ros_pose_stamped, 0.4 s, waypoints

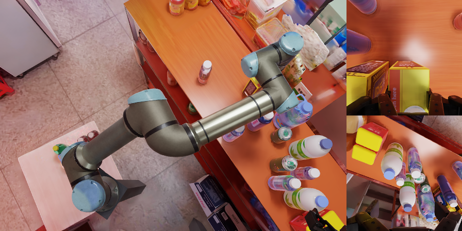R 374 -363 1234, 51 -1 -86, -2 100 -3, 88. L 784 -16 974, 1 -1 -100, 42 91 0, 49. Camera 220 71 2058, 20 13 -97, 55 -84 0
right_pose: {position: {x: 0.3744, y: -0.3632, z: 1.2336}, orientation: {x: -0.012, y: 0.965, z: -0.010, w: 0.262}}
right_gripper: {position: 0.0876}
left_pose: {position: {x: 0.7845, y: -0.0156, z: 0.9738}, orientation: {x: 0.215, y: 0.977, z: -0.003, w: 0.004}}
left_gripper: {position: 0.0494}

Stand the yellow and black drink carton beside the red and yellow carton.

left_pose: {position: {x: 0.7844, y: -0.0167, z: 0.9712}, orientation: {x: 0.215, y: 0.976, z: 0.001, w: 0.004}}
left_gripper: {position: 0.0694}
